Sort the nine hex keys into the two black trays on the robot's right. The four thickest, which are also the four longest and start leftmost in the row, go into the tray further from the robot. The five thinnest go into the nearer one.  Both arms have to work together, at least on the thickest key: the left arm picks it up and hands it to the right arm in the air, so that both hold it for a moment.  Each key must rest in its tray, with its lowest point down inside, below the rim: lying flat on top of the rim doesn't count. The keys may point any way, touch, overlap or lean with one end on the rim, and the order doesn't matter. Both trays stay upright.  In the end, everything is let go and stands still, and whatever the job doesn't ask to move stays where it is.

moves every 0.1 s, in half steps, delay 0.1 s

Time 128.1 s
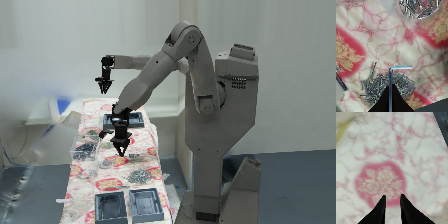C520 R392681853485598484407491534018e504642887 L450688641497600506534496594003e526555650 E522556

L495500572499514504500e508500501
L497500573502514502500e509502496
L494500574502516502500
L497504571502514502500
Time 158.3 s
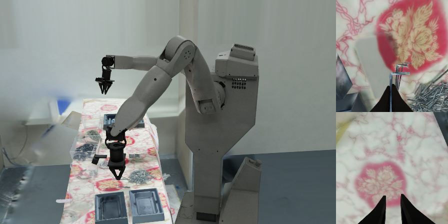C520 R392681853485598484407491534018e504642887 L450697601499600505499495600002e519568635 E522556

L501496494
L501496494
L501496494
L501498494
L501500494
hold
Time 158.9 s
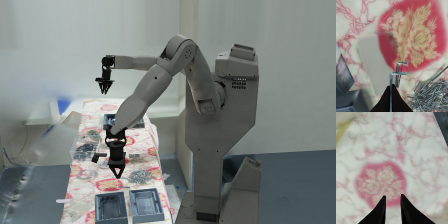C520 R392681853485598484407491534018e504642887 L450697601499600504499495600002e520567636 E522556

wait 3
L500488520500506500500
L500474543500512500500
L497464560500514502500
L492462568501516506500
L493470570501518506500
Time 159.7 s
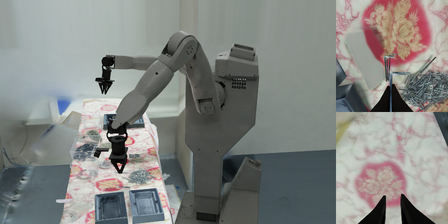C520 R392681853485598484407491534018e504642887 L451691612499600504509496600002e523562641 E522556

L497478571501518504500e509472540
L497486573500516502500e503476539
L495488574500516502500
L495496574501516504500
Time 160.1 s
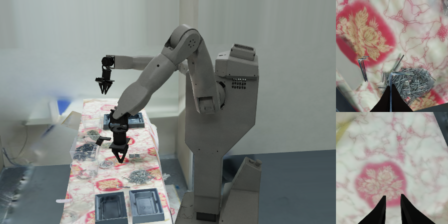C520 R392681853485598484407491534018e504642887 L450688624498600505519496598002e525558646 E522556

L497500571501516504500
L497500573501516504500
L497500573499514504500
L492496576499516504500
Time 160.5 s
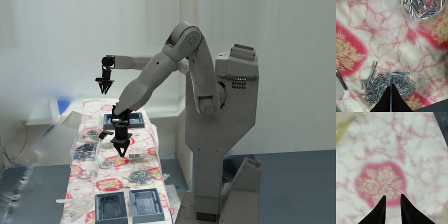C520 R392681853485598484407491534018e504642887 L450688640497600506531495595002e525555650 E522556

L495498574502516502500
L495500572501516504500e506500501
L495502572499516504500e507502497
L496500575501516504500
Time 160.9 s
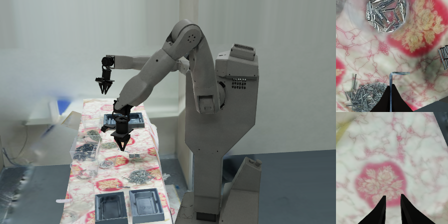C520 R392681853485598484407491534018e504642887 L448687655495600506542497591002e525554652 E522556

L497502573502514502500
L499502571502514502500
L497502573502514502500e494504501
L497500573500514502500e494506499
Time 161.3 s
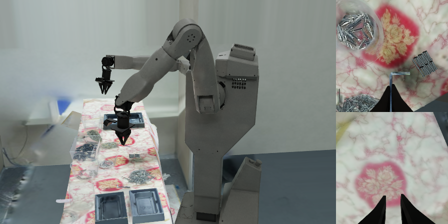C520 R392681853485598484407491534018e504642887 L447686669493600507551497586002e525553653 E522556

L497502573502514502500
L499506573502516502500
L499506571502516502500
L499506573502514502500
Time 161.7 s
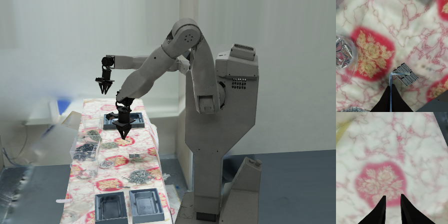C520 R392681853485598484407491534018e504642887 L447686683493599509560497580002e522553655 E522556

L499504571500514502500
L499504573500516502500e479510504
L499506571500516502500e476514500
L499506571502514502500
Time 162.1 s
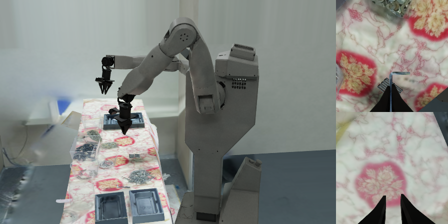C520 R392681853485598484407491534018e504642887 L446685698491599510568499573002e518553658 E522556

L502508569502514500500
L500508569502514502500
L499506573500516502500
L499506571500516502500e465512516
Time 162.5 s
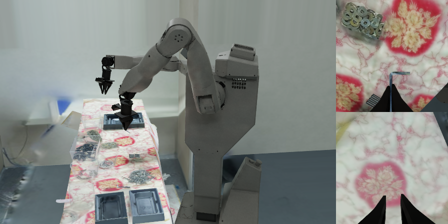C520 R392681853485598484407491534018e504642887 L446686712491599511576500565002e512554661 E522556

L499508571498516500500e463514516
L500508569500516498500
L500508569500516498500
L499506571498516500500
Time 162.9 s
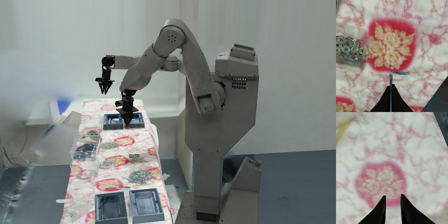C520 R392681853485598484407491534018e504642887 L446686726492599512583500556002e506555667 E522556

L499506573498518500500
L499508571498518498500e462510540
L500508569498516498500e463514536
L499508571498516500500
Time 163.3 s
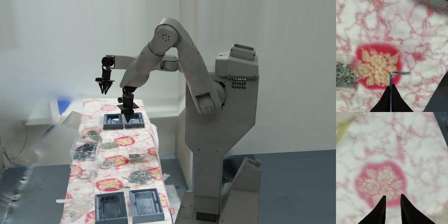C520 R392681853485598484407491534018e504642887 L445686741494599512589500546002e500556676 E522556

L499508571498516500500
L501508573498518500500
L501508573498518498500
L501508571498518498500
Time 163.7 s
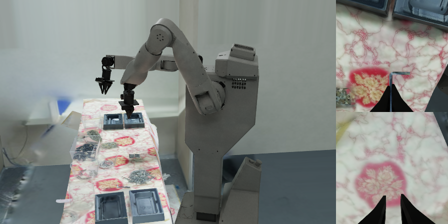C520 R392681853485598484407491534018e504642887 L445686753495599512593500536002e495557683 E522556

L499508571498518500500
L501510571500516500500
L501510573500516500500
L501508573498518500500
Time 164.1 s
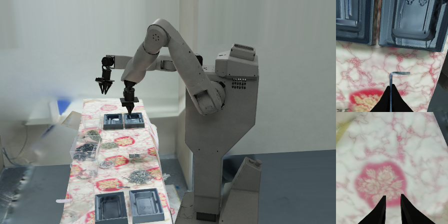C520 R392681853485598484407491534018e504642887 L445686767497599512597500525002e490559693 E522556

L501508573498518500500
L501508573498516500500
L501508573498516500500
L501512573498518500500
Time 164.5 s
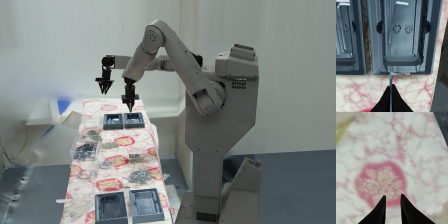C520 R392681853485598484407491534018e504642887 L445686781498599511599501514002e486561704 E522556

L500516575498520500500
L502534565498516500500
L502550557500512498500
L504566535500508498500
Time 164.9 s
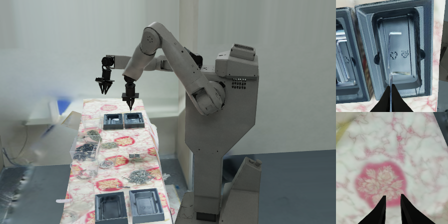C520 R392681853485598484407491534018e504642887 L444691795499599511600501502002e482567714 E522556

L503568517
L505554507
L503544505
L502538502
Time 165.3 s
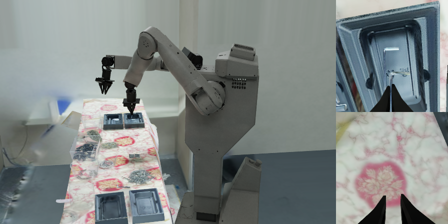C520 R392681853485598484407491534018e504642887 L445701797500599511600500500002e477572719 E522556

L502534502
L502530502
L502520502
L502516502
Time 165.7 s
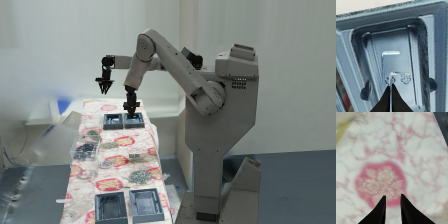C520 R392681853485598484407491534018e504642887 L445705797500599510600500500002e475574720 E522556

L502516502
L500518502
L502522502
L502520502
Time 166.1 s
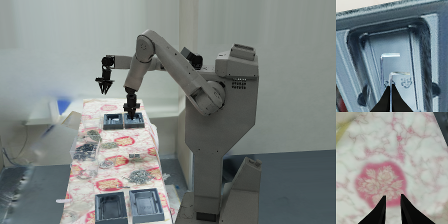C520 R392681853485598484407491534018e504642887 L445707797500599511600500500002e475575721 E522556

L501514504500498500508
L500508502500498500508
L500504502500500500506e493510495
L500504502e493508493
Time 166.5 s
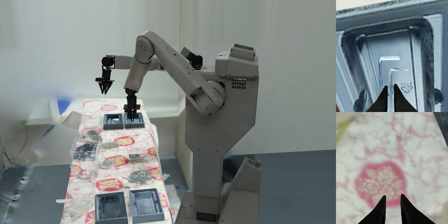C520 R392681853485598484407491534018e504642887 L446709797500599510600500501008e474576721 E522556

L500506502
L499504504
hold
hold
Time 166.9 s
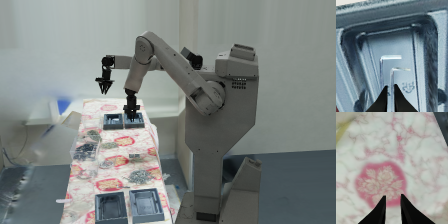C520 R392681853485598484407491534018e504642887 L445709796500600510600500501008e474576721 E522556

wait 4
L501478496
L503454492
L503436484
L500424480
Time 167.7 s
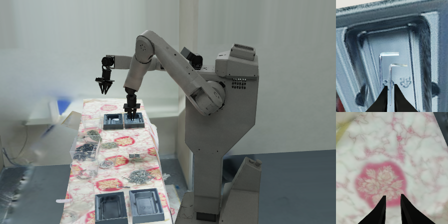C520 R392681853485598484407491534018e504642887 L446703796500599510600500501008e476573718 E522556

L501434464502496502510
L501444451502492500510
L499462439500484500506
L497474430500480500500
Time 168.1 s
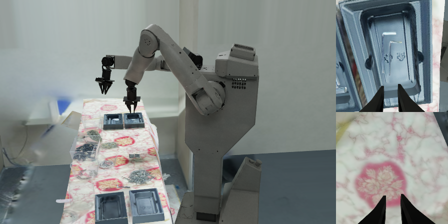C520 R392681853485598484407491534018e504642887 L447691789500599512600500506017e482566709 E522556

L496490424500480500500
L498494424502482500500
L495496426502482500500e525482452
L497496428502482500500e527484452
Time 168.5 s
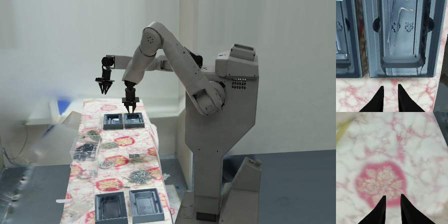C520 R392681853485598484407491534018e504642887 L446690773498599511598499519017e486562698 E522556

L497494430502482502500
L499496429502482500500
L499494429502482498500
L495496426502482500500
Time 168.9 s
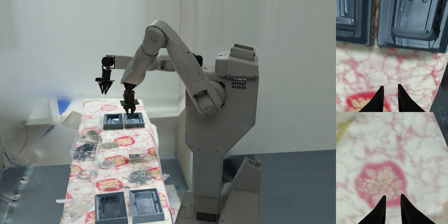C520 R392681853485598484407491534018e504642887 L444689757496599511594500533017e491559687 E522556

L498496431502482500500
L498496431502482500500
L498496431502480500500
L499496429502480500500
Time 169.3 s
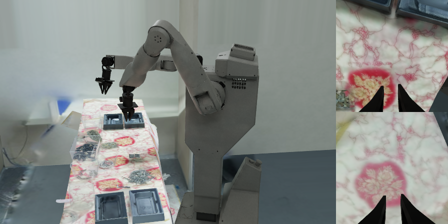C520 R392681853485598484407491534018e504642887 L444689745495599511590500544017e495558678 E522556

L500498431502482500500e528504438
L500498431502482500500e528506436
L502498431502482500500
L503498427502482500500
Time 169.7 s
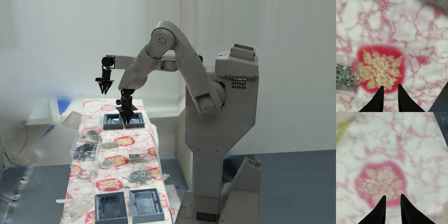C520 R392681853485598484407491534018e504642887 L444689731493599512584500555017e500559668 E522556

L502498431502482500500
L502498431500482500500
L504500432500484498500
L505500430500486498500
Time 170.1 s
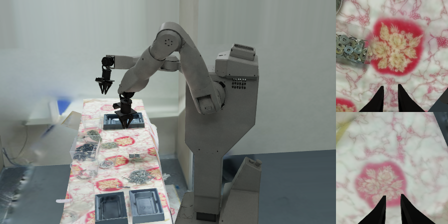C520 R392681853485598484407491534018e504642887 L444689715492599510576499566017e507559658 E522556

L505500430500484498500
L506502432501484496500
L506502434500486498500
L504502432500484498500e534498482
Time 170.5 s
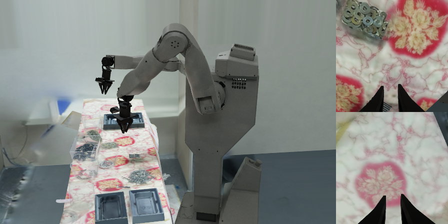C520 R392681853485598484407491534018e504642887 L445689700493599509568498574017e513559652 E522556

L506502432500484498500e533496488
L506500432500486498500
L504500434500486498500
L506502432500484498500
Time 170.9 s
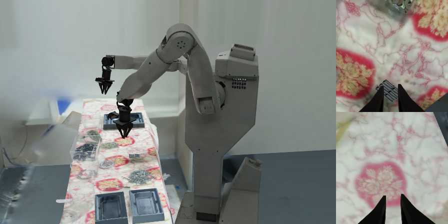C520 R392681853485598484407491534018e504642887 L447690688494600508561497579017e518559648 E522556

L506504432500484498500e526498493
L506502432498484498500e523496498
L504502432498484498500
L502500431498484500500
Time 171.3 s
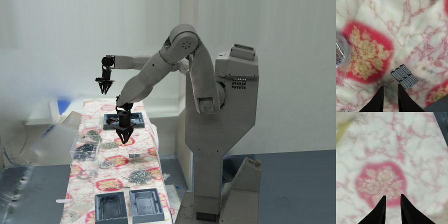C520 R392681853485598484407491534018e504642887 L448691675496600507551496586017e522559645 E522556

L505502430500484498500
L507502430500486498500
L505504430500484498500e512498502
L507504430500484498500e507496507
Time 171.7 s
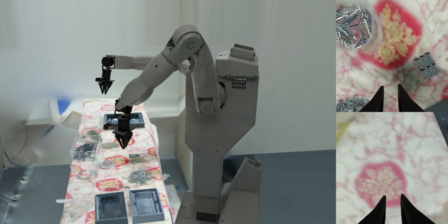C520 R392681853485598484407491534018e504642887 L450692660497600507541495591017e526559644 E522556

L505504430498484498500
L504504432498484498500
L507506430498484498500
L507506430498484498500
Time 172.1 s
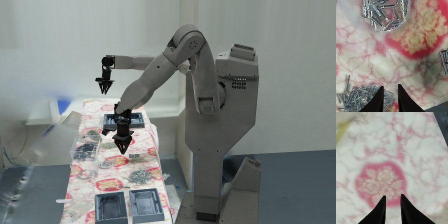C520 R392681853485598484407491534018e504642887 L451692646497600505530496595017e527559643 E522556

L507506430500484498500
L507506430500484498500e496504501
L507506428500484498500e491504504
L505506430498486498500
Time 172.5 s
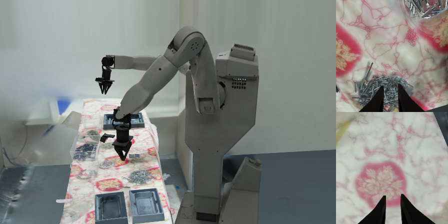C520 R392681853485598484407491534018e504642887 L452693631498600505518496598017e527560641 E522556

L505508430498484498500
L506512432501484496500
L508524432501484496500
L507534438500486498500e476524485
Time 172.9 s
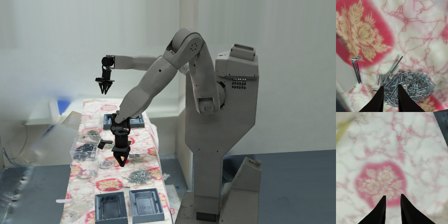C520 R392681853485598484407491534018e504642887 L453694618499600503509497600017e525562640 E522556

L505526464500492498500e476514496
L503526472
L503528474
L501530472
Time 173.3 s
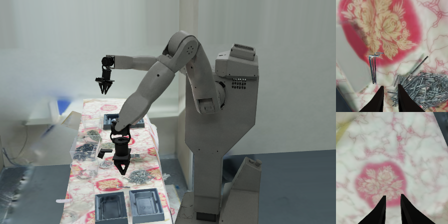C520 R392681853485598484407491534018e504642887 L453699611500600503505497600017e522565637 E522556

L504528480
L505524485
L502520488
L502518490
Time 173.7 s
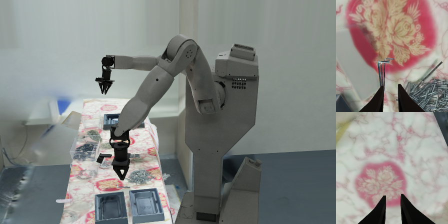C520 R392681853485598484407491534018e504642887 L453703608500600503505497600017e521568634 E522556

L504518491
L504518491
L502516490e488510498
L501514492e490508500
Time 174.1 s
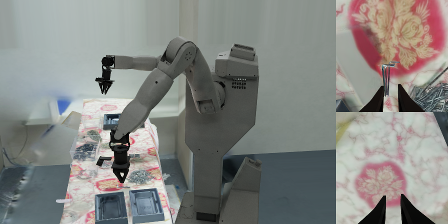C520 R392681853485598484407491534018e504642887 L454705606500600503505497600017e520569633 E522556

L503510496
L502504498
hold
hold
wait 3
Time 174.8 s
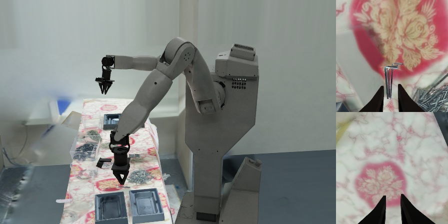C520 R392681853485598484407491534018e504642887 L454706606500600504505496600017e519570633 E522556

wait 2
L500516500
L500528500
L502530500
L504526503
